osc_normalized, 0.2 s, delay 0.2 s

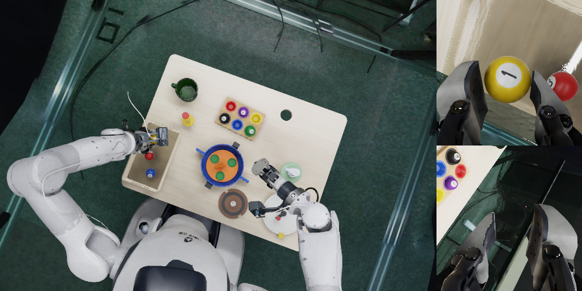R 405 -123 369, 36 79 -50, 21 45 87, 29. L 381 272 96, 30 -32 -90, -90 -40 -15, 40. Camera 334 -13 1535, 8 3 -100, 34 -94 0

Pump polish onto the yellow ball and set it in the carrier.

[0.003, -0.026, -0.016, -0.034, 0.016, 0.013, 0.66, 0.000, -0.029, 0.011, -0.035, -0.012, 0.001, 0.99]
